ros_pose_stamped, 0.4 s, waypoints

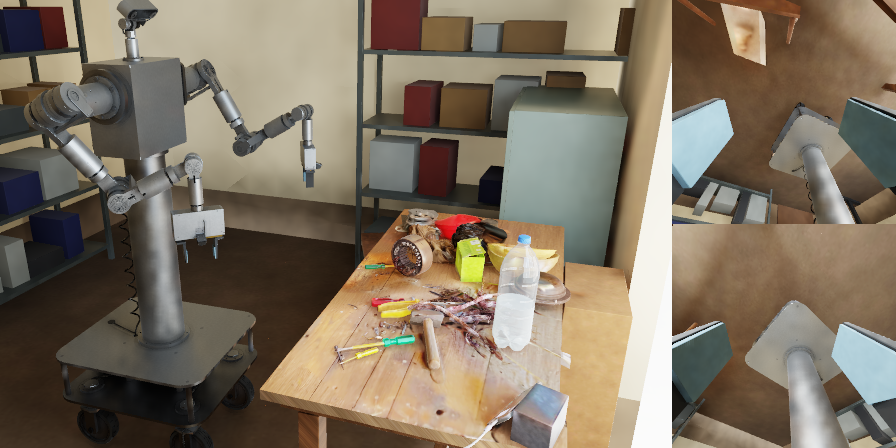R 327 -208 142, 0 -1 -100, -76 -65 0, 82. L 434 470 205, 0 -1 -100, 46 -89 1, 82. Base. Camera 1256 -1730 879, -29 89 -34, 95 31 0
right_pose: {position: {x: 0.3272, y: -0.2077, z: 0.1424}, orientation: {x: 0.908, y: -0.420, z: 0.003, w: 0.003}}
right_gripper: {position: 0.0820}
left_pose: {position: {x: 0.4342, y: 0.4704, z: 0.2054}, orientation: {x: 0.972, y: 0.236, z: 0.002, w: 0.003}}
left_gripper: {position: 0.0820}
base: {forward: 0.0000, left: 0.0000, turn_left: 0.000}

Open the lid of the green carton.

right_pose: {position: {x: 0.3274, y: -0.2073, z: 0.1427}, orientation: {x: 0.907, y: -0.420, z: 0.003, w: 0.003}}
left_pose: {position: {x: 0.4340, y: 0.4710, z: 0.2053}, orientation: {x: 0.971, y: 0.237, z: 0.001, w: 0.003}}
base: {forward: 0.0113, left: -0.0008, turn_left: -0.008}
